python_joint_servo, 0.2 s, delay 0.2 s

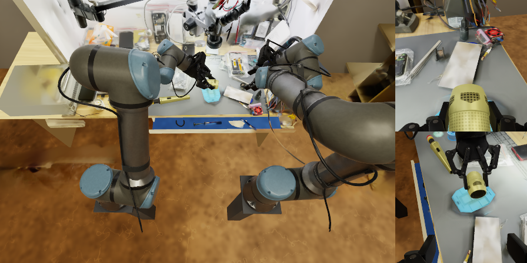R joints -86 -89 -124 -44 125 -66, 469 -260 186, 17 59 -79, 96 -28 0, 87. L joints -99 -121 -104 -43 42 88, 542 -113 77, -11 -75 -65, -99 14 0, 50. Camera -188 -31 949, 46 -1 -89, 1 -100 1
right.servo_j([-1.501, -1.559, -2.162, -0.762, 2.173, -1.153])
right.gripper.move(0.087)
left.servo_j([-1.726, -2.118, -1.816, -0.742, 0.733, 1.530])
left.gripper.move(0.050)

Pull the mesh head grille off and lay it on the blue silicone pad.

left.servo_j([-1.725, -2.165, -1.830, -0.682, 0.733, 1.530])
left.gripper.move(0.011)
